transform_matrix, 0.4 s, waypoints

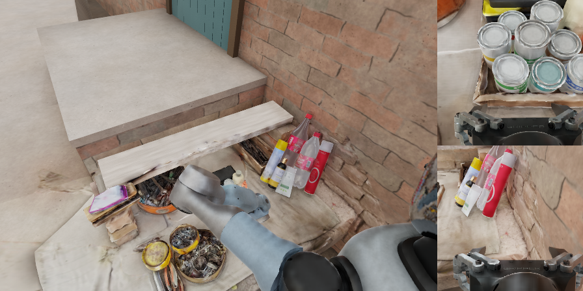R 303 -334 232, 79 21 -58, 26 -97 0, 104. L 499 255 16, 43 18 -89, 40 -92 1, 104. Camera -143 393 1099, 72 -7 -69, -8 -100 1
right matrix: 0.563 0.257 0.785 0.303 0.150 -0.966 0.209 -0.334 0.812 0.000 -0.583 0.232; gripper: 0.104
left matrix: 0.810 0.401 0.428 0.499 0.359 -0.916 0.180 0.255 0.464 0.008 -0.886 0.016; gripper: 0.104

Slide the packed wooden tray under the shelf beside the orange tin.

left matrix: 0.798 0.404 0.447 0.530 0.356 -0.915 0.192 0.275 0.487 0.006 -0.873 0.020
